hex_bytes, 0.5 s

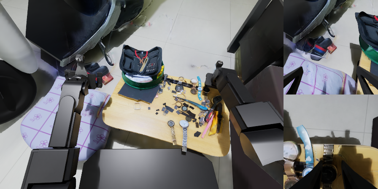R 387 598 412, 11 94 32, 96 -2 -27, 33. L -252 463 381, -10 54 84, 99 16 2, 99. Base. Camera 626, 0 86 51, 100 0 0

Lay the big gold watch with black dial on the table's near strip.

8567D77D9812816808A9680080080080080080001F800800800
